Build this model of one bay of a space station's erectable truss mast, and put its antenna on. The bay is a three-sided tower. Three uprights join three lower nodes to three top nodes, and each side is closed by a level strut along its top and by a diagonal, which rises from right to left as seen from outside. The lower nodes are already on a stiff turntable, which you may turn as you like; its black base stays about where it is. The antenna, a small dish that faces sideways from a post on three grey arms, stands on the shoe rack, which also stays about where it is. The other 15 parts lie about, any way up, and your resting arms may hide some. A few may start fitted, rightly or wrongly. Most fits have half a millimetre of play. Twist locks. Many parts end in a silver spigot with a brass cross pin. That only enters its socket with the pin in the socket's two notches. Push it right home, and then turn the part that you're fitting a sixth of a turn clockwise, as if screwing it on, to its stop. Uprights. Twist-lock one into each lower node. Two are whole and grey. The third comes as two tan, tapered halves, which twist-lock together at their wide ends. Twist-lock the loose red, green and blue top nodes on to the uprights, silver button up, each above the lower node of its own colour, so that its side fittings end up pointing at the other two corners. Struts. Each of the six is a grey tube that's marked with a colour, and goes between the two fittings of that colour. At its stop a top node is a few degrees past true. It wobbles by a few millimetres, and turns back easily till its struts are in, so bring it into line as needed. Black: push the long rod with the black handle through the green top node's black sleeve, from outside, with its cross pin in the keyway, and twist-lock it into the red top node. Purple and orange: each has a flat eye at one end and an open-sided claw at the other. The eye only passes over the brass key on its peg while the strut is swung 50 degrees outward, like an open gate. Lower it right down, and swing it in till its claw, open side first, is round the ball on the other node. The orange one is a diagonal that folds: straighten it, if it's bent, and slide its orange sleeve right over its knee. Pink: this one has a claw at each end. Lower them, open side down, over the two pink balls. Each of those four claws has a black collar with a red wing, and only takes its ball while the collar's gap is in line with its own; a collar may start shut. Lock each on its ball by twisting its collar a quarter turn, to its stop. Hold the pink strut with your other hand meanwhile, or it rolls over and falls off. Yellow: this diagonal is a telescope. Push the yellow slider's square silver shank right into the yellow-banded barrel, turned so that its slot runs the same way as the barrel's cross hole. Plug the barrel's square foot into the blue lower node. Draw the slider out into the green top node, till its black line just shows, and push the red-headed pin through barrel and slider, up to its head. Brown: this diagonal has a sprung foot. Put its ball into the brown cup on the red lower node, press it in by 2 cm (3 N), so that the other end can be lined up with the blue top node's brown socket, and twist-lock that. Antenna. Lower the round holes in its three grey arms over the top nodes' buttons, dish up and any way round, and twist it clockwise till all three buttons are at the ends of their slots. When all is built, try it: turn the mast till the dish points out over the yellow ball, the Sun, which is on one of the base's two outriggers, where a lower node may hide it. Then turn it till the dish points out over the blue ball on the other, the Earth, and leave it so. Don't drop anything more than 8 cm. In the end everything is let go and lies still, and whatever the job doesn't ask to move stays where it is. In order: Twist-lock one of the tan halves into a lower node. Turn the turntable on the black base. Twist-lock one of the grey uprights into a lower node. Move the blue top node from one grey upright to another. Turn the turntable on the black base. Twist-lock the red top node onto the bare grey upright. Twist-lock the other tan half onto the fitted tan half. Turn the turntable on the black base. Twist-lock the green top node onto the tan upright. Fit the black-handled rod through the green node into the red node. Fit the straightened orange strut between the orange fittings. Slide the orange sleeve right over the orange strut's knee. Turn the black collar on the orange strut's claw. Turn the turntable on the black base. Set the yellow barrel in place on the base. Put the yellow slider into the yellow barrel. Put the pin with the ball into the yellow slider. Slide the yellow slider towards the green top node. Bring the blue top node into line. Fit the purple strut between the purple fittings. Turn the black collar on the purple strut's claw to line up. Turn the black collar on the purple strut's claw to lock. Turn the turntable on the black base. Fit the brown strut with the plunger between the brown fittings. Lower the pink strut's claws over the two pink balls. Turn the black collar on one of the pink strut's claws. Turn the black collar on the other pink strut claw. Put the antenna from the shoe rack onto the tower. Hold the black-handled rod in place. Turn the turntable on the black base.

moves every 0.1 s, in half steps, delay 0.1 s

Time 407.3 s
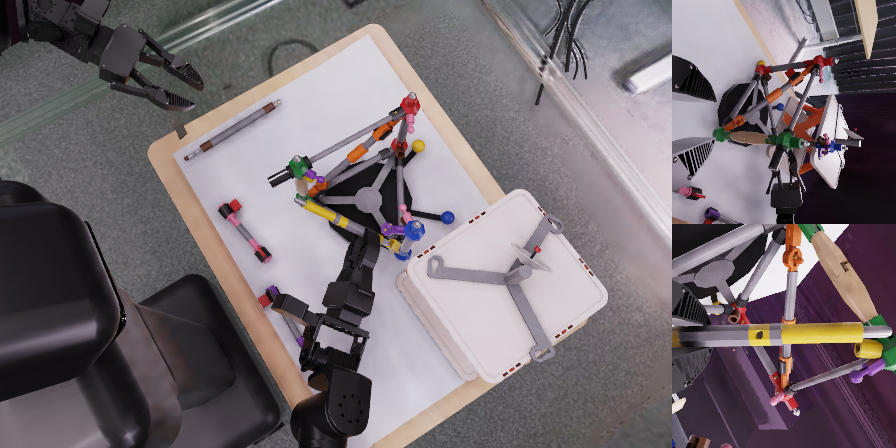C575 R516745312530505595550414488017e487707176 L445710359583546469465500406030e328637348

R509512505510510506490
R511512504509510505490
R511510504510510506490
R511510504512512507490
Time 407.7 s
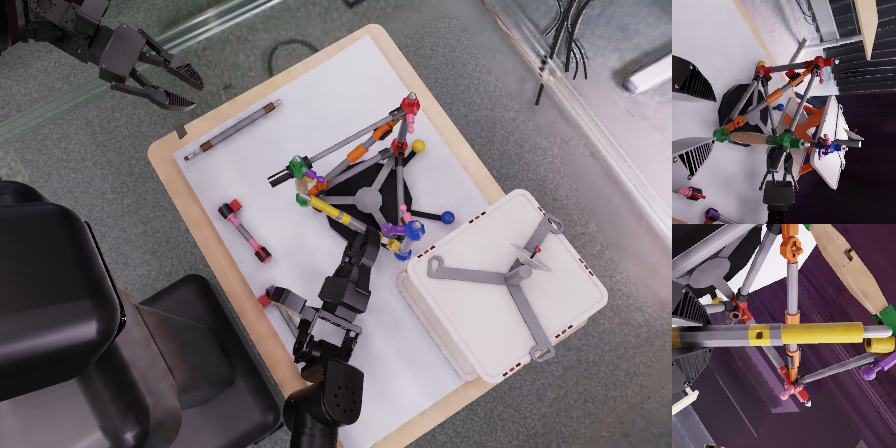C575 R517748314536498593553418478017e484712180 L445710359583546469465500406030e328637348

R511512501512512507490
R509510500507508504490
R508506498
R508500498
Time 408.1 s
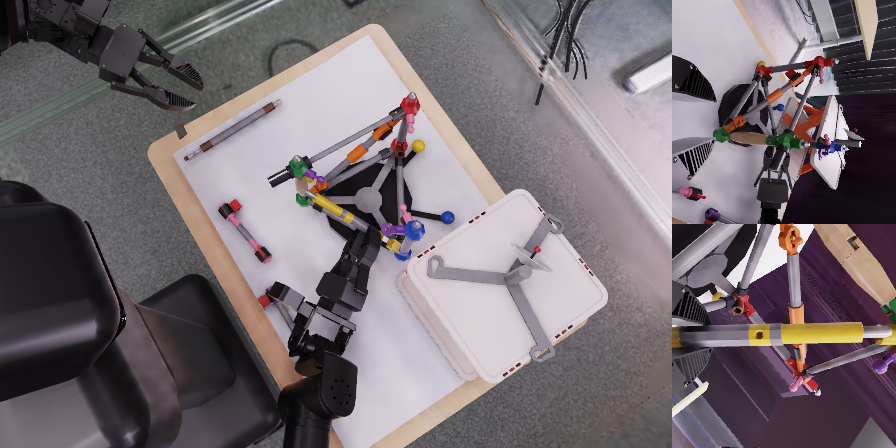C575 R518749314542494591554422470017e481714183 L445710359583546469466500406030e328637348

R505500498
R505500498
R505500498
R505500498
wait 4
R503502499502502501490
R504504500501504503490
R502506501498504503490
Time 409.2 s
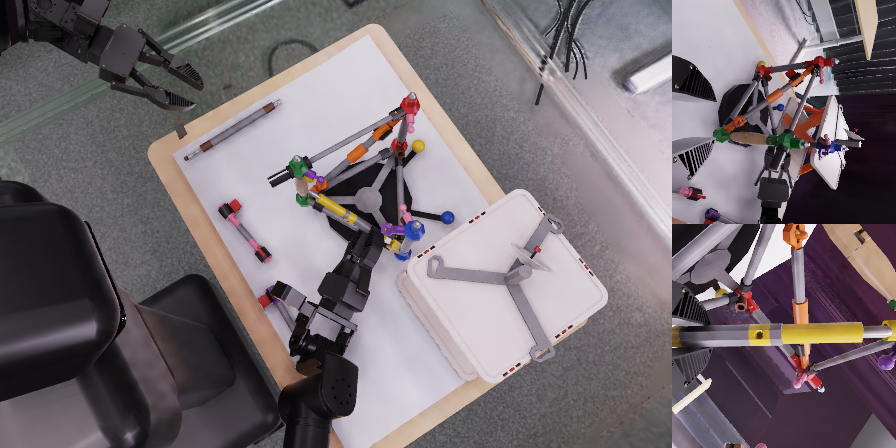C575 R519750314544494590554422468017e481715184 L445710359583546469466500406030e328637348

R504504500496506503490
R503502502496506503490
R501500503496504503490
R501500503496504503490
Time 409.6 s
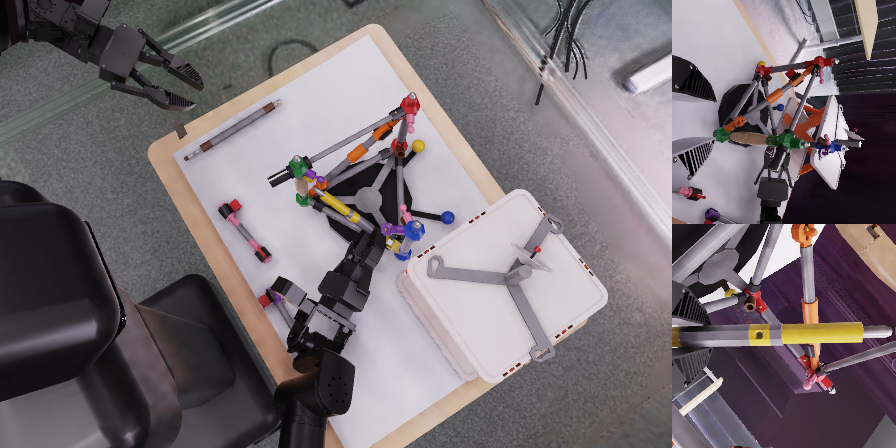C575 R520751314547497588554422468017e480715184 L445710359583546469466500406030e328637348

R503502502498506503490
R504504500
R505506498499502502490
R508506498
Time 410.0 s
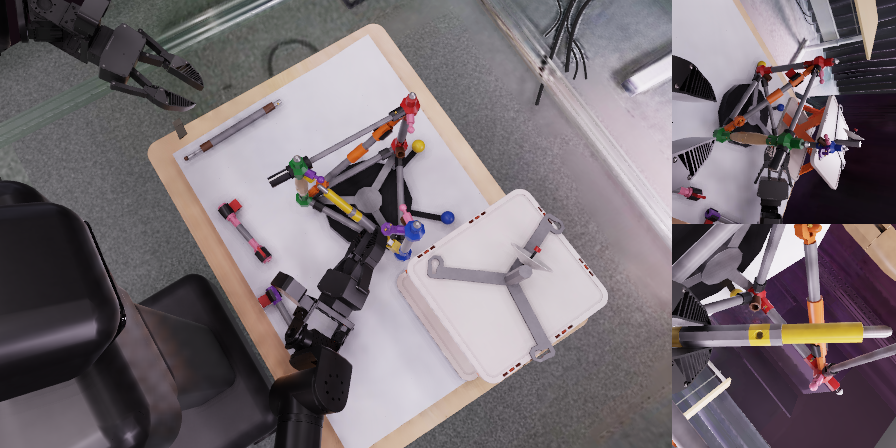C575 R521751314550499587554423468017e479716184 L445710359583546469466500406030e328637348

R509508496
R506508497
R506508497
R507508495
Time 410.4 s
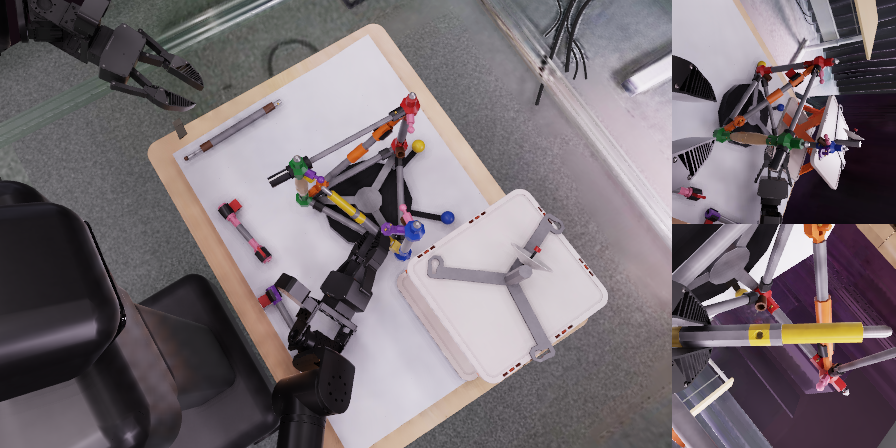C575 R523753313550499586554423468017e479716184 L445710359583546469466500406030e328637348

R507508495
R505506498
R503504499
R500500500
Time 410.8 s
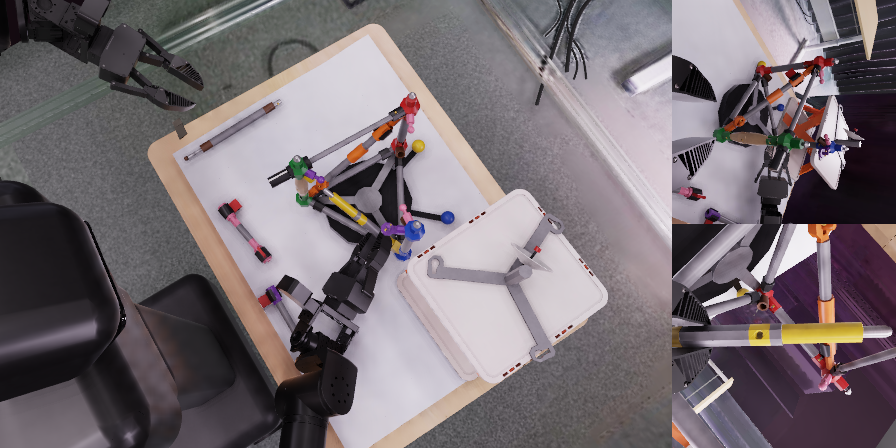C575 R523753313550499587555423468017e480716184 L445710359583546469466500406030e328637348

hold
hold
hold
hold
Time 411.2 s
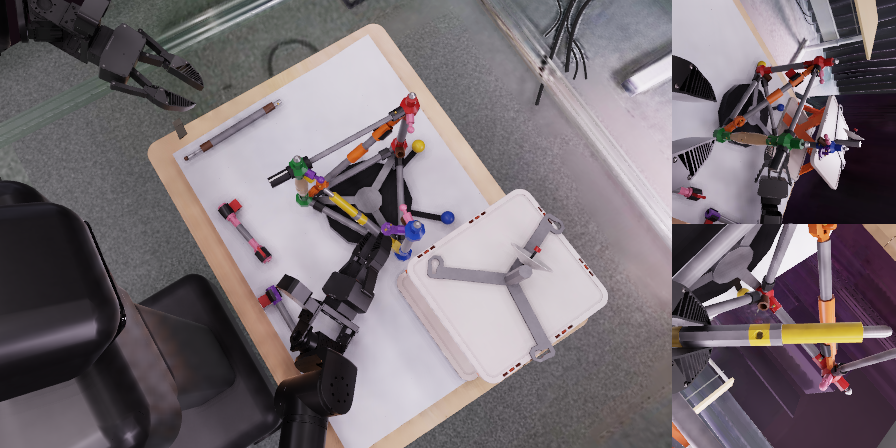C575 R523753313550499586554423468017e480716184 L445710359583546469466500406030e328637348

R500500500500500500514
hold
R500500500500500500496
R500500500500500500491
R500500500500500500492
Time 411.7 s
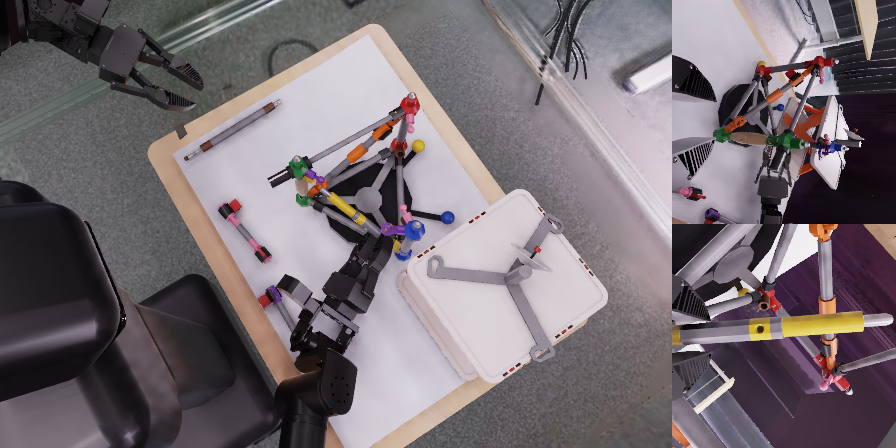C575 R523753313550499586554423468022e480716184 L445710359583546469466500406030e328637348

hold
hold
hold
hold
R500500500500500500515
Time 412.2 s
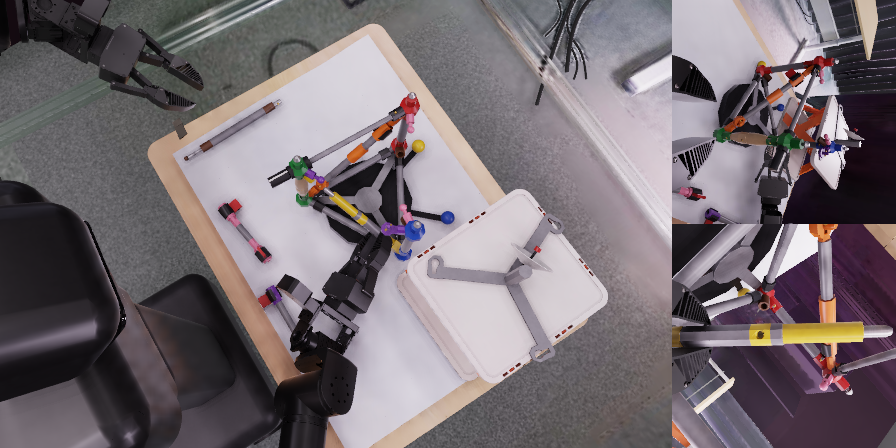C575 R523753313550499586554423468017e480716184 L445710359583546469466500406030e328637348

R500500500500500500515
R500500500500500500512
R500500500500500500505
hold
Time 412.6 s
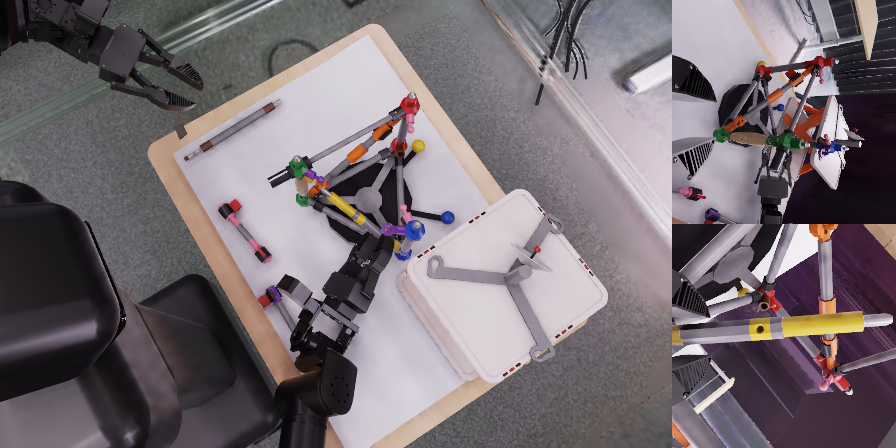C575 R523753313550499586554423468031e480716184 L445710359583546469466500406030e328637348

hold
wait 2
R489500483
R481500469
R479502468
